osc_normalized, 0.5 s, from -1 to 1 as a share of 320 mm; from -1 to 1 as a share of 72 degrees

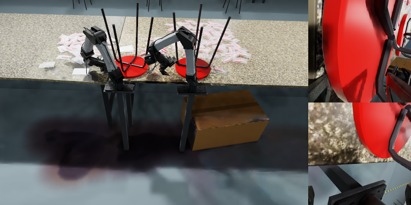R 121 -122 104, 21 -62 -75, 27 -71 66, 98. L 219 331 37, 25 -82 -51, 14 -49 86, 63. Camera -1225 3 1098, 71 0 -70, 2 -100 2

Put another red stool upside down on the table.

[0.000, 0.000, 0.000, 0.000, 0.000, 0.000, -0.99, -0.022, 0.142, 0.202, 0.084, 0.022, 0.050, -0.99]
